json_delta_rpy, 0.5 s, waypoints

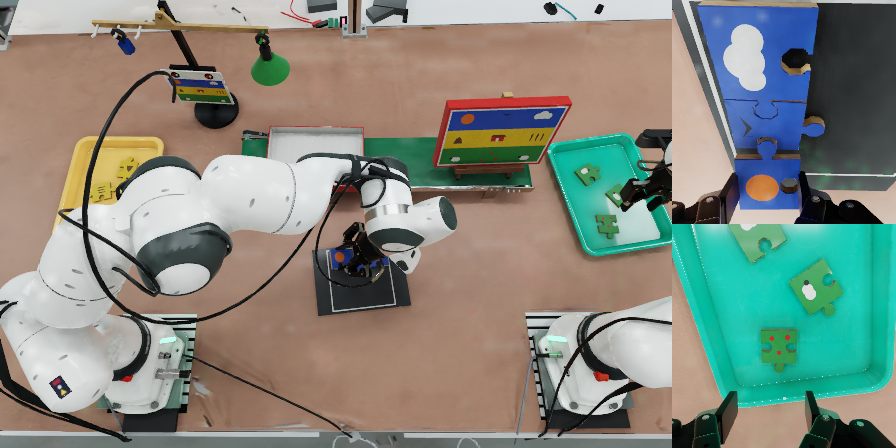R 305 -668 130, -21 1 -98, -2 -100 -1, 60. L 212 45 35, -5 60 -80, -99 -11 -2, 50. Camera -39 29 1042, 32 3 -95, -1 -100 -3

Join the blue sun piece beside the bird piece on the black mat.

{"right": {"position": {"x": 0.1, "y": -0.2, "z": 0.0}, "rotation": {"roll": -0.1, "pitch": 0.0, "yaw": -0.1}}, "left": {"position": {"x": -2.0, "y": 2.0, "z": -6.0}, "rotation": {"roll": -6.3, "pitch": -0.2, "yaw": 0.4}, "grip": 0.11}}
